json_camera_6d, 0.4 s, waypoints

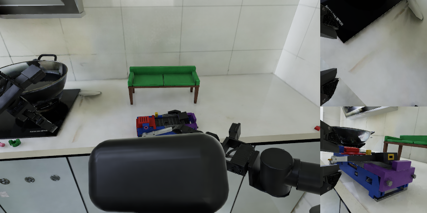R 62 106 753, -75 -21 63, 22 81 54, 23. L -409 63 725, 16 46 88, 82 44 -38, 56. Camera 562, 0 -83 -55
{"right": {"position": [0.062, 0.106, 0.753], "rotation": [0.627, -0.539, 0.563, 0.219, 0.815, 0.537], "gripper": 0.023}, "left": {"position": [-0.409, 0.063, 0.725], "rotation": [0.557, -0.773, 0.305, 0.816, 0.440, -0.376], "gripper": 0.056}}

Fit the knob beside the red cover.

{"right": {"position": [0.062, 0.106, 0.753], "rotation": [0.627, -0.539, 0.563, 0.219, 0.815, 0.536], "gripper": 0.024}, "left": {"position": [-0.523, 0.089, 0.707], "rotation": [0.116, -0.893, 0.434, 0.993, 0.102, -0.056], "gripper": 0.056}}
